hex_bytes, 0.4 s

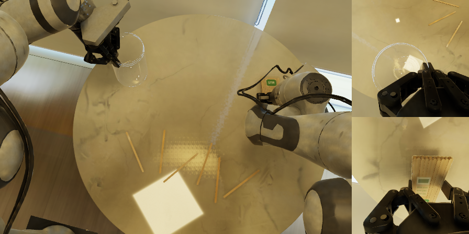R 299 1055 406, -1 96 29, -100 0 -1, 60. L -167 922 466, 38 88 -28, -55 -2 -83, 5. Camera 1099, 0 95 32, 100 0 0

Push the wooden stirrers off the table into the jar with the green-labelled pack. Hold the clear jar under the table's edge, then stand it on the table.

A888445FF831A9A513C3C59FD1B6C38017FE819FEA
